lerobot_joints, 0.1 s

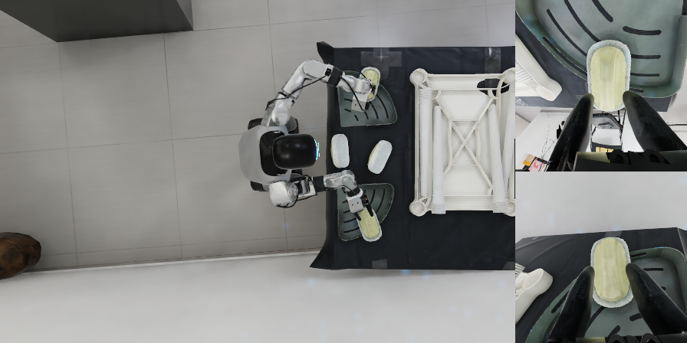R joints -37 0 -3 -1 20 4 -80, 318 -265 95, 37 -87 -31, -92 -30 -26, 38. L joints -88 71 -72 11 8 12 -68, 365 228 110, 30 11 -95, -90 35 -25, 38. Camera -5 -26 1987, -4 -2 -100, 99 -9 -4
{"right_j1.pos": -36.8, "right_j2.pos": -0.5, "right_j3.pos": -3.4, "right_j4.pos": -0.7, "right_j5.pos": 20.4, "right_j6.pos": 4.1, "right_j7.pos": -79.7, "right_grip.pos": 49, "left_j1.pos": -88.1, "left_j2.pos": 70.6, "left_j3.pos": -71.9, "left_j4.pos": 11.2, "left_j5.pos": 8.1, "left_j6.pos": 11.6, "left_j7.pos": -68.2, "left_grip.pos": 48}

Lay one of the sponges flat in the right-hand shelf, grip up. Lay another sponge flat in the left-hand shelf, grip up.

{"right_j1.pos": -39.8, "right_j2.pos": -2.6, "right_j3.pos": -8.8, "right_j4.pos": 10.4, "right_j5.pos": 22.3, "right_j6.pos": -2.2, "right_j7.pos": -72.8, "right_grip.pos": 49, "left_j1.pos": -85.6, "left_j2.pos": 64.5, "left_j3.pos": -73.0, "left_j4.pos": 24.3, "left_j5.pos": 9.2, "left_j6.pos": 5.0, "left_j7.pos": -63.8, "left_grip.pos": 48}
